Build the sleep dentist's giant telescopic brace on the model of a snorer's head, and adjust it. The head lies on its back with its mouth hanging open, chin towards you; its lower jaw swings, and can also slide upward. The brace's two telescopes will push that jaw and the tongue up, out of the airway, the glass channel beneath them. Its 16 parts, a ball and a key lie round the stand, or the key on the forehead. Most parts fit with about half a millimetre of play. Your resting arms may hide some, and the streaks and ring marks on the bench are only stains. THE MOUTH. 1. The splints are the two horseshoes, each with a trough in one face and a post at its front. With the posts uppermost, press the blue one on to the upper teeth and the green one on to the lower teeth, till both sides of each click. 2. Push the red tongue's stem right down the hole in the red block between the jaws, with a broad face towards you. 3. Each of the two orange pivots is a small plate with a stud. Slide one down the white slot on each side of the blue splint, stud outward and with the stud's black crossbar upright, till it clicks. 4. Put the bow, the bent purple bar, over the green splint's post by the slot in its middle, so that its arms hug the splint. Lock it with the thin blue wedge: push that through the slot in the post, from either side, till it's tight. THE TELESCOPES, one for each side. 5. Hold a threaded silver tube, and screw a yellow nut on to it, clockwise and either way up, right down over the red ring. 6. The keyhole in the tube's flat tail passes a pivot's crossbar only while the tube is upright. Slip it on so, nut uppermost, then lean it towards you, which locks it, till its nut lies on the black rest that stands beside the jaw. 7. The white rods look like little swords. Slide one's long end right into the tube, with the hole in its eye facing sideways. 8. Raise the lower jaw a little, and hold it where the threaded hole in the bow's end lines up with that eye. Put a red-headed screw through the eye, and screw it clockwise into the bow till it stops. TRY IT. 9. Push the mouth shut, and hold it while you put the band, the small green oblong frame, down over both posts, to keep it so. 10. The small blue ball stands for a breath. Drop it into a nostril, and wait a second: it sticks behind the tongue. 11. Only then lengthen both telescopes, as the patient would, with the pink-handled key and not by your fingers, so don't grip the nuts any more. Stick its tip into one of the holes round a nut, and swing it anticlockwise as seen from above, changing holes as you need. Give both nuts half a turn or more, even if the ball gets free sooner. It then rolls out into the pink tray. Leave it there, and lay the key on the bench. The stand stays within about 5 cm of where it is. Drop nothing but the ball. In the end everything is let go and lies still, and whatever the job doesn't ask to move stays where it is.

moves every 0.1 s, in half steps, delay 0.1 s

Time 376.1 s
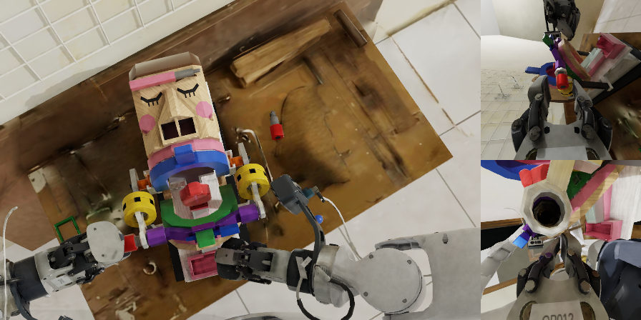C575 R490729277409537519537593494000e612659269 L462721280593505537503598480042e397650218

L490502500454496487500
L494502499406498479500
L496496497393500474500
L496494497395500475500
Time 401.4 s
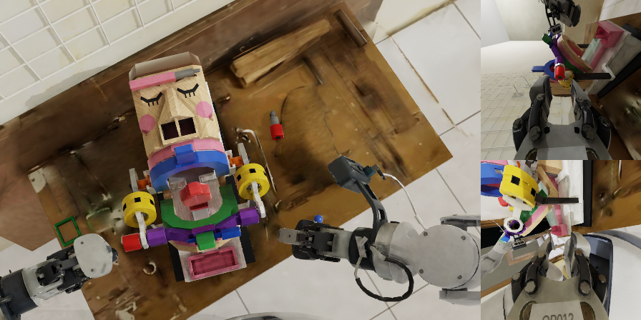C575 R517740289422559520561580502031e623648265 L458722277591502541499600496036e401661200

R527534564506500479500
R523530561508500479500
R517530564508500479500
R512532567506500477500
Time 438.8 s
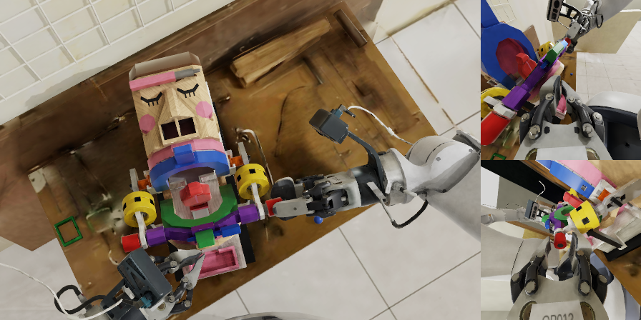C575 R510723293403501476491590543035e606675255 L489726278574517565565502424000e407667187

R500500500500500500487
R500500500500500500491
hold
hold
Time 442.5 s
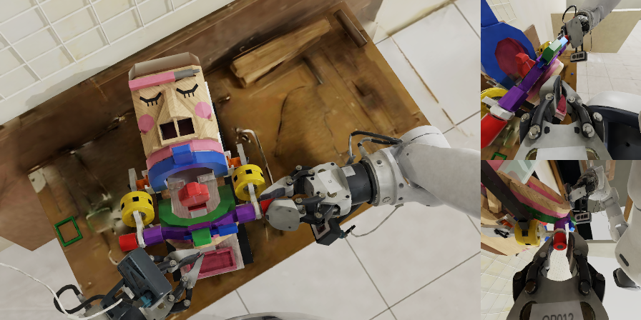C575 R506720292404494474526455414024e604664271 L488726279574517565565502424000e407667187

R519522495485496483500e492466531 L503500496
R515516495498496491500 L505500497
R509510498 L504500499
R509510498 L504500499
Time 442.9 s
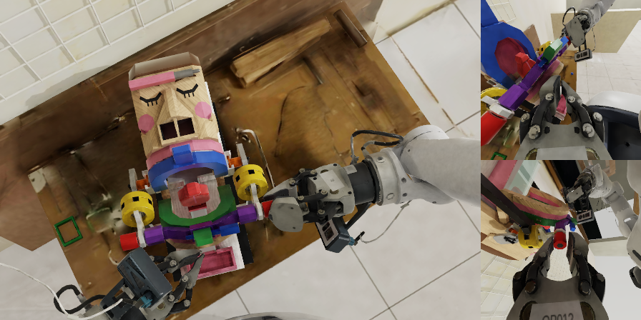C575 R508721292404498473524445420025e602658278 L488727279574517565565502424000e407667187

R507508497 L502500498
R507508497
R507508497 L504500499
R507508497 L504500499
R507508497
R507508497
R506508499
R506508499
R506506499
R506506499
R506506499
R504506499
R504506499
R504506499
R504506499
R504506499
R504504499
R504504499
R506504501500500498512
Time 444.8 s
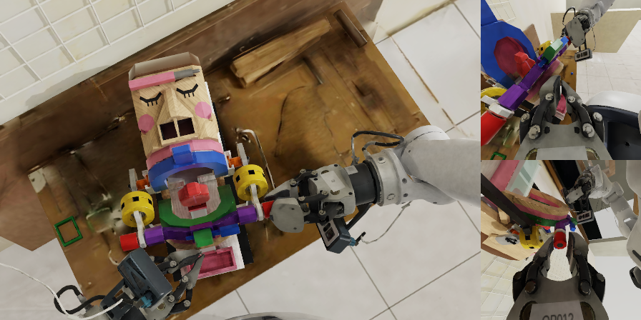C575 R508721292404498473524445420024e602658278 L488727278574518565565502424000e407667187

R506506501500500498512
R502500502543500512508
R496494501583500523500
R494488509597504528500e507504493
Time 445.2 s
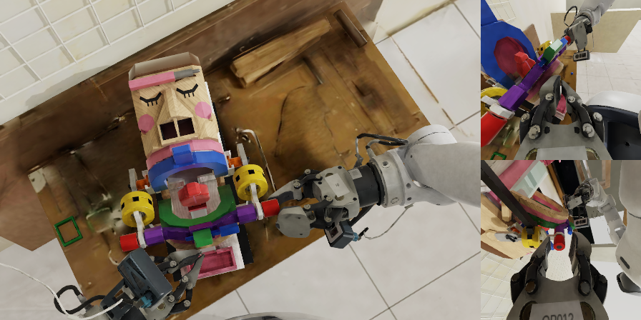C575 R510724291404501472526464410035e602658277 L488727278574518565565502424000e407667187

R493488505597502528500
R494488501597500528500
R493488503599500528500
R495490503599498528500e511514482
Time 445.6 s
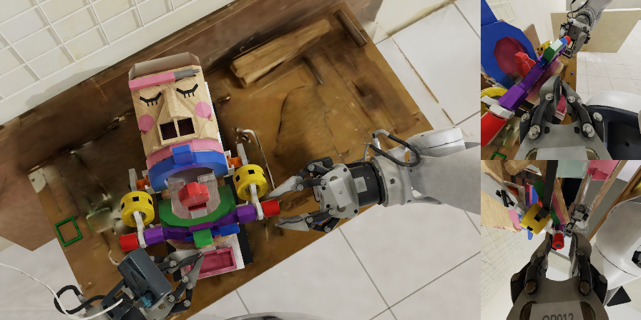C575 R510724292404503474525537411035e604659275 L488727278574518565565502424000e407667187

R494490501597498528500e512518480
R495488505596502530500
R495488503596500530500
R494490501556500518500
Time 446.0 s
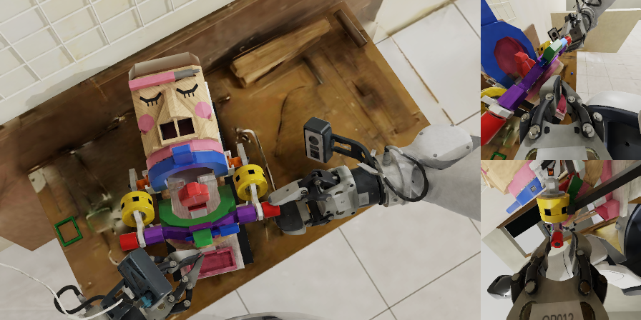C575 R510724292403504475514591460035e606661273 L488727278574518565565502424000e407667187

R494492501515500507500
R494492499
R496492501
R496492501
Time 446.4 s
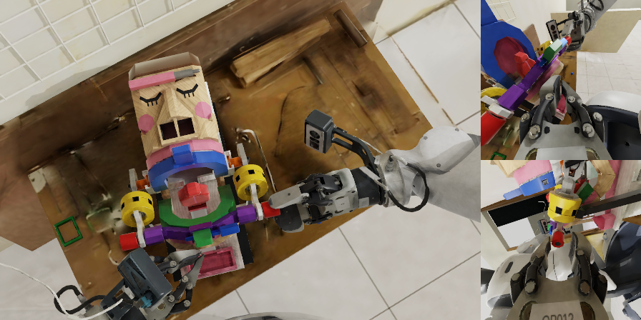C575 R509723292403503475510596474035e606661272 L488727278574518565565502424000e407667187

R496492501
R496492501
R496492501
R494492501
R494492501
R496494501
R496494501
R496494499
R496494501
R496494501
R496494501
R496494501
R498494502
R498494502
R496494501
R494494501
R491494502
R491494502
R493494503
R497496504
R498496502
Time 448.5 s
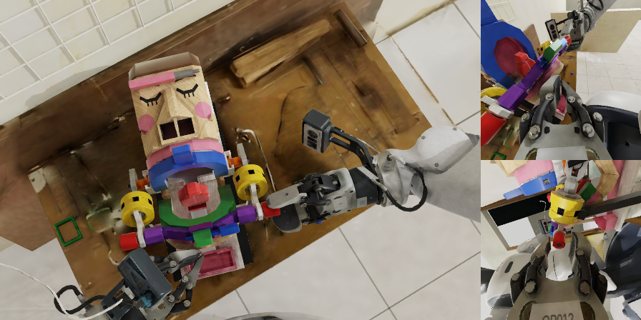C575 R509723293403503475509596474035e606661272 L488727278574518565565502424000e407667187

hold
R498498500
R498498500
R498496500
R498496500
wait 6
R500500500500500500487
R500500500500500500487
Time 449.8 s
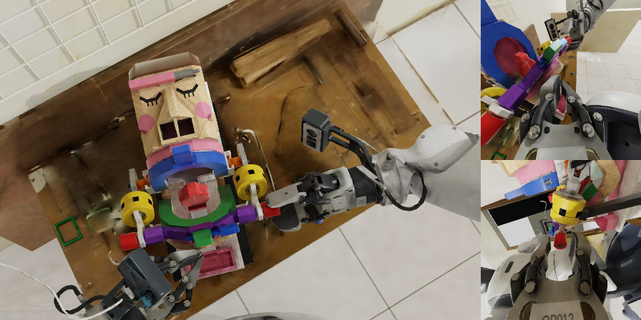C575 R508722293403502475509596475031e606661273 L488727278574518565565502424000e407667187

R500500500500500500491
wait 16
R498500500
R498500498
R498500498461500491500
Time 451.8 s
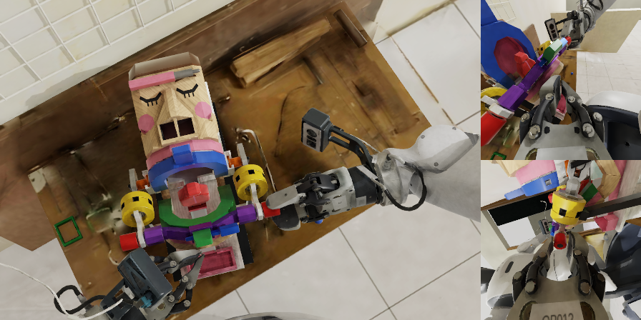C575 R508722293403502475509596475025e606661273 L488727278574518565565502424000e407667187

R498500498422500482500
R499500496409498477500
R501502496409498477500
R500502498409498477500e500512490
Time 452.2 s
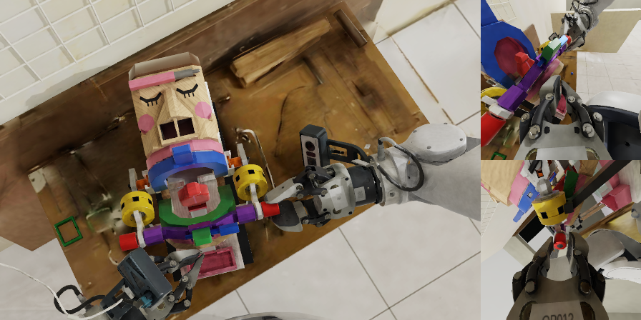C575 R508722292403501475520568429026e605661273 L488727278574518565565502424000e407667187

R501502496407498477500e501514486
R498500500406502479500
R500502498408500479500
R501504496409498477500
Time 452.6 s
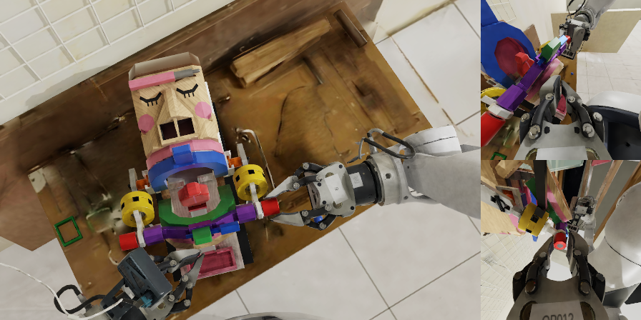C575 R508722292403499474526504404025e605662272 L488727279574517565566502425000e407667187

R501504496409498477500 L503500496
R501502496447498488500 L503500496
R501500494486498497500
hold
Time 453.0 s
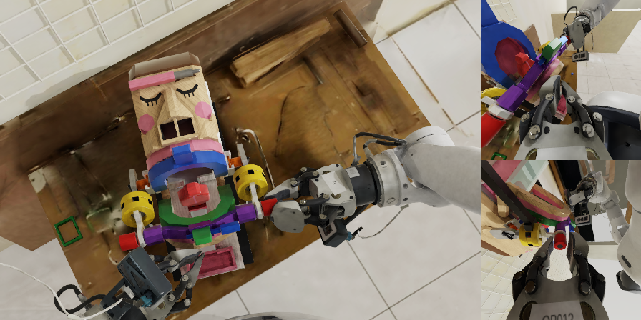C575 R508722292403498474524457413025e605663272 L488727279574517565566502425000e407667187

hold
hold
hold
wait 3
R500498500498500500511 L500498500
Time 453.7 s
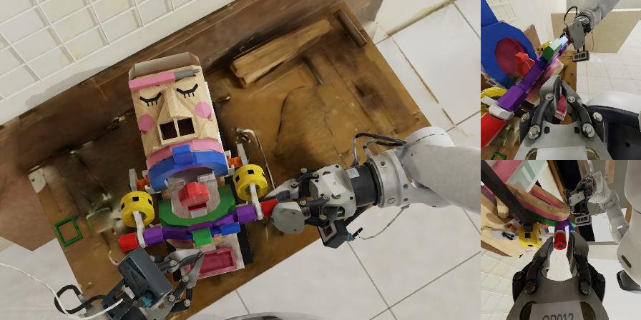C575 R508722291404498474524456414025e605663272 L489727279574517565566502425000e407667187

R500498502498500500511 L500496500498500498500
R511498506498500500508 L500494502
R523500510e502484513 L497496504
R526502511e501480514 L495498503498500502500
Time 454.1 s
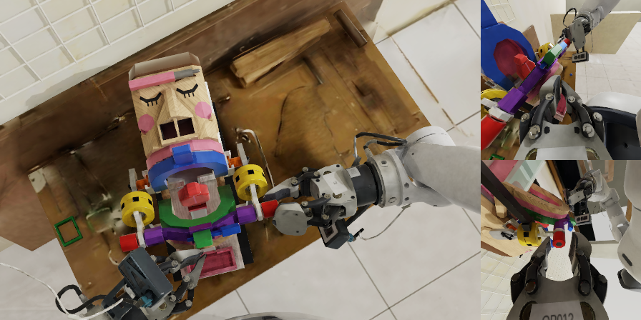C575 R510721292404496474525454415035e605662272 L489726278575517564565501424000e407667187

R521506508 L495498503
R517504507 L495498503
R515502507 L495498503
R515502507e498486512 L495498505498498500500
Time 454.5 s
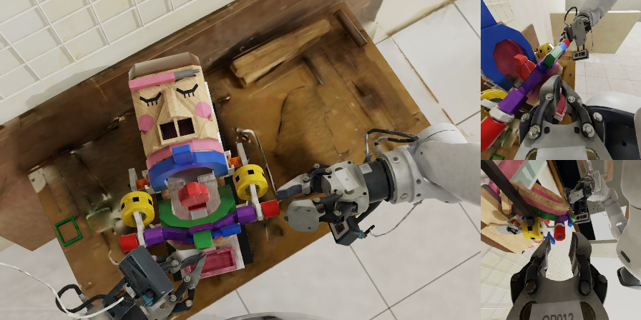C575 R513721293404497474525454414035e605659274 L489726278575518564565501424000e407667186

R515502507498500498500e495482515 L495498505
R513504506 L495500505
R507502505 L493500503
R504500503 L493500503
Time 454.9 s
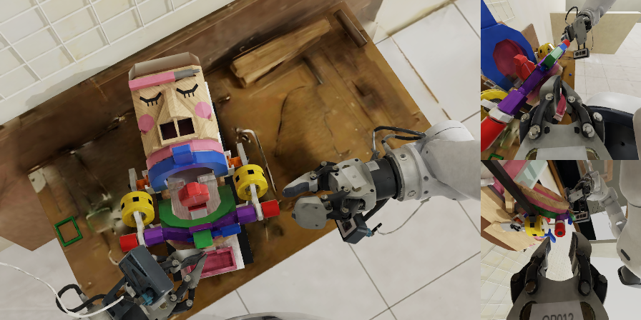C575 R516721294404498474524453415035e605658276 L490725278575518564565500424000e406667186

L493500505
L493500505
L493500503
L493500503
L493500503
L493500505
L493502505
L495502503
L495502503
L495502503
L495502503
R496482501515500497464 L495502503
R493464503530498491464 L495502503
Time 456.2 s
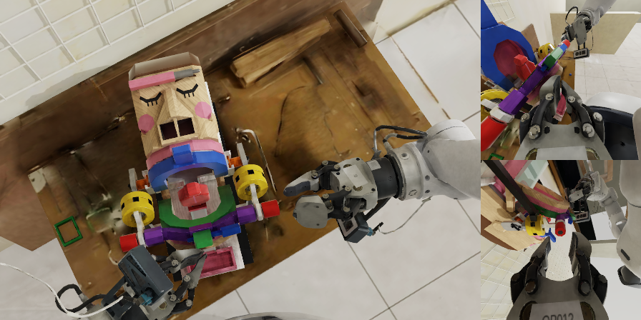C575 R516721294404499473524455414029e606656275 L489725278575518564565499424000e406666186

R489454506538498493478 L495500503
R485458505538498493500 L495500503
R479474492536496492500 L495500503
R472480485536496492500e518470499 L495500503
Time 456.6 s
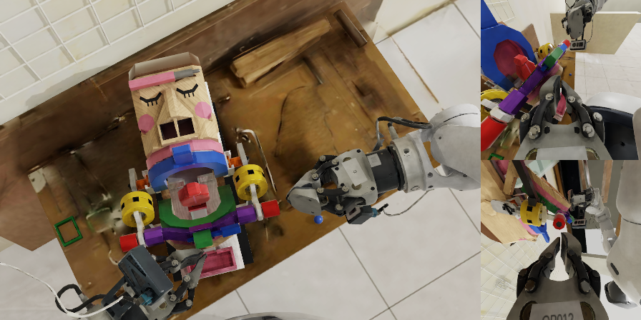C575 R514715294405515474523479405000e613648275 L489725278575518564565499424000e406666186

R465490471531496496500 L495500503
R464496465523498496500 L495500503
R468500466515498497500 L495500503
R474498473513498498500 L495500503
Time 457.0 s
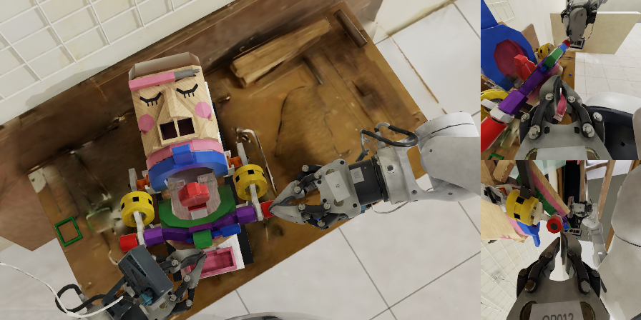C575 R507715288406524476524495403000e616645274 L489725278575518564565499424000e406666186

R484498485508498499500 L495500503
R485500491 L495500503
R485504495 L495500503
R481504492 L495500503
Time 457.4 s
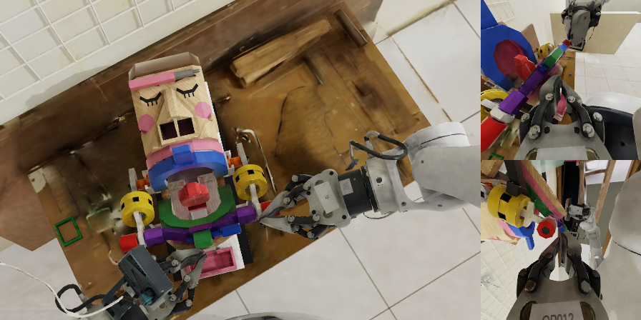C575 R505715286406525475525498403000e615645275 L489725278575518564565499424000e406666186

R483506495 L495500503
R485504495 L495500503
R486504497502502500500 L495500503
R486504497 L495500503
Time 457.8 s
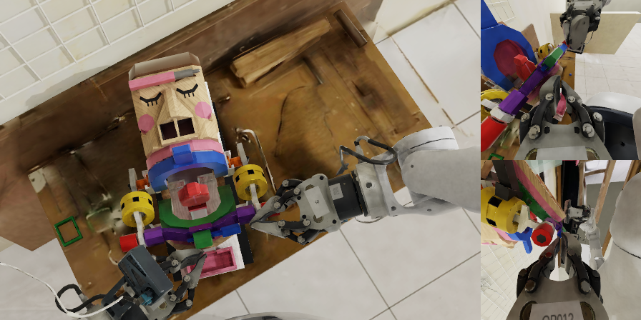C575 R502717285406526476525499403000e614646276 L489725278575518564565499424000e406666186

R491500496 L495500503
R494498499 L495500503
L495500503
L495500503
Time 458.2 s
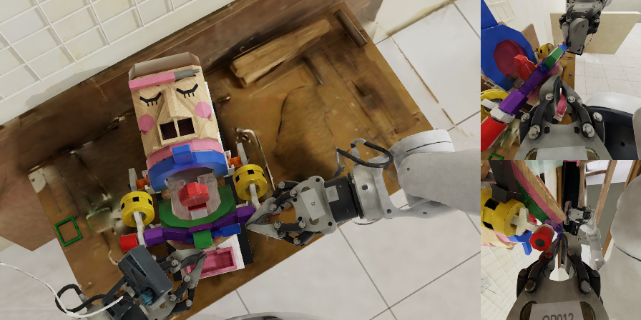C575 R501717285406526476524499403000e613647276 L489725278575518564565499424000e406666186

L495500503
L495500503
L495500503
L495500503
L495500503
L495500503
L495500503
L495500503
L495500503
R494498497 L495500503
R489498496 L495500503
R489498496 L495500503
R491496496 L495500503
R489494494 L495500503
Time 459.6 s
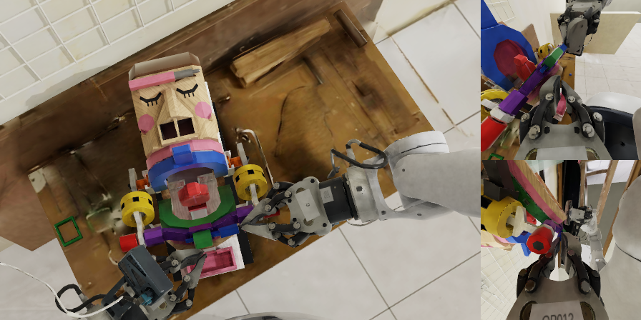C575 R499716284406526476524499403000e612647276 L489725278575518564565499424000e406666186

R493494495 L495500503
R497494493 L495500503
R497494495 L495500503
R497494495 L495500503
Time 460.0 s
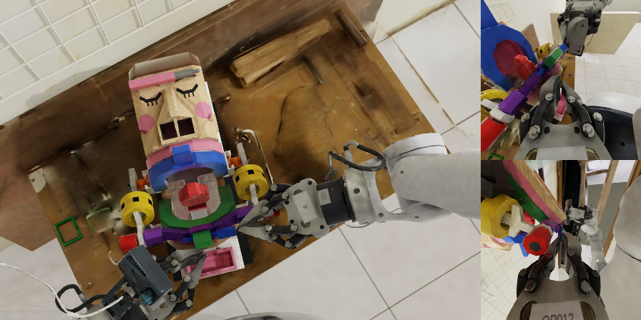C575 R498716284406526477524499403000e612647276 L489725278575518564565499424000e406666186

R498496498 L495500503
R498496498 L495500503
R498496498 L495500503
R498496498 L495500503
R498496498 L495500503
R498496498 L495500503
R498496498 L495500503
L495500503
L495500503
L495500503
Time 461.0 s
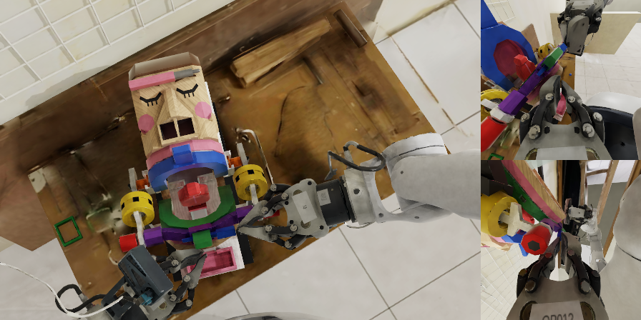C575 R498715283406526477524499403000e613647276 L489725278575518564565499424000e406666186

L495500503
R522480502 L495500503
R546462504 L495500503
R537476509 L495500503
R515496505 L495500503
R504506501 L495500503
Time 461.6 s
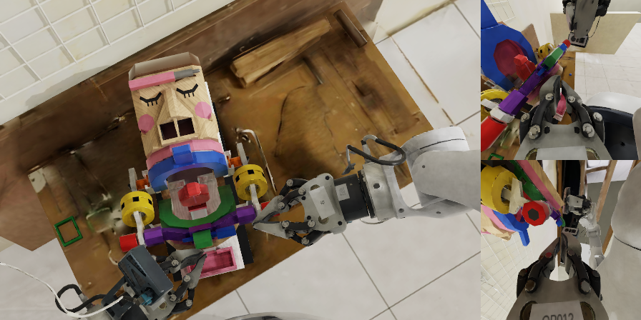C575 R503710284406524476524499403000e617643273 L489725278575518564565499424000e406666186

R506508503 L495500503
R506508503 L495500503
R506508503 L495500503
R506508503 L495500503
R506508503 L495500503
R506508503 L495500503
R506506503 L495500503
R504504503 L495500503
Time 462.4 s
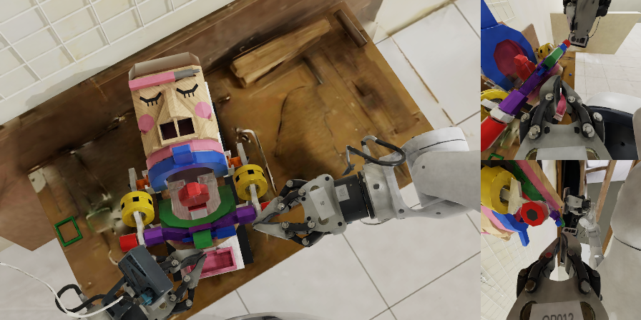C575 R503710284406525476524499403000e618643273 L489725278575518564565499424000e406666186

R502504500 L495500503
L495500503
L495500503
L495500503
L497506495
L498512489
L495510485
